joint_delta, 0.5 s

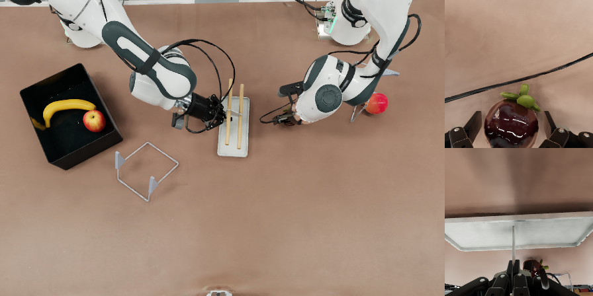R joints 17 40 37 -110 101 168 35, 410 42 76, 4 77 -64, -100 6 1, 4. L joints -12 24 -17 -132 -7 142 142, 384 264 19, -30 -8 -95, -26 96 0, 80. Camera 869 35 1044, -34 -1 -94, 0 100 -1

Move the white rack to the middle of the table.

R512517492518503505493496 L500500500500500500500499
